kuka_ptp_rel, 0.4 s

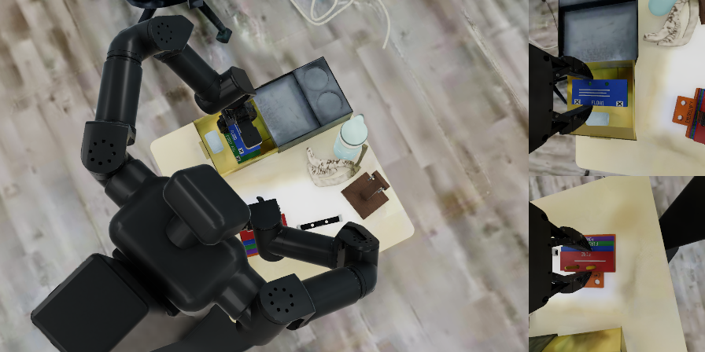R joints -61 -22 128 -116 21 53 50, 177 -45 33, 0 0 -100, 54 84 -1, 50. L joints -91 39 -138 -107 27 38 -26, 347 222 78, 0 0 -100, -94 34 0, 64. Camera 9 -213 1981, 14 14 -98, 69 -72 0

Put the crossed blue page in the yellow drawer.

R: PTP_REL {A1 -2.98, A2 -1.12, A3 -0.06, A4 -6.17, A5 0.39, A6 3.24, A7 2.85}
R: GRIP(60.8)
L: PTP_REL {A1 8.10, A2 -4.04, A3 0.66, A4 10.20, A5 -1.29, A6 -4.17, A7 2.88}
L: GRIP(51.7)
